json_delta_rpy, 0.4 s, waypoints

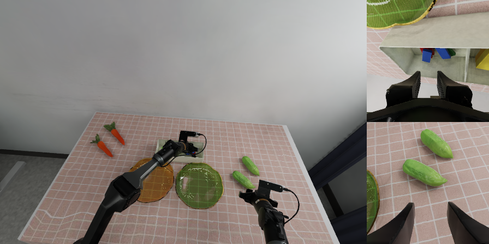R 273 -353 142, 65 -13 -75, -20 -98 0, 39. L 522 -64 95, 56 -36 -75, 27 93 -24, 26. Camera -41 -44 903, 68 3 -73, 7 -100 3

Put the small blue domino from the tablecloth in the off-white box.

{"right": {"position": {"x": 0.0, "y": 0.0, "z": 0.2}, "rotation": {"roll": 0.1, "pitch": -0.1, "yaw": 0.0}}, "left": {"position": {"x": -83.8, "y": 142.4, "z": 20.1}, "rotation": {"roll": 4.6, "pitch": 6.1, "yaw": 16.3}}}
